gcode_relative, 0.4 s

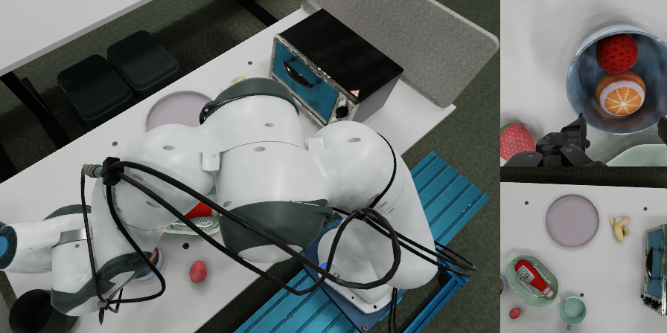R 353 415 94, -1 -31 -95, 100 2 -2, 60. Camera 7 318 1008, 35 -29 -89, -64 -77 0

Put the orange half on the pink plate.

G91 G1 X-0.5 Y1.5 Z-1.1 A-0.2 B0.3 C0.1 S60.7
